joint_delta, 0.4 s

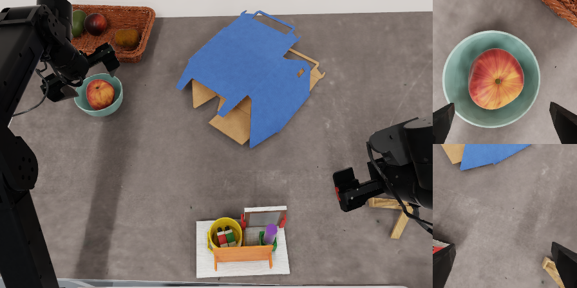R joints 21 54 52 -52 -2 2, 241 -213 185, 53 24 -81, 34 -94 -5, 86. L joints 2 128 120 -62 1 -27, 513 322 116, 32 -1 -95, 46 -87 16, 87. Camera -1 1 710, 50 5 -87, 0 -100 -5

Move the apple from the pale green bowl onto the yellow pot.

R464470477539479431501 L504560586442484465501
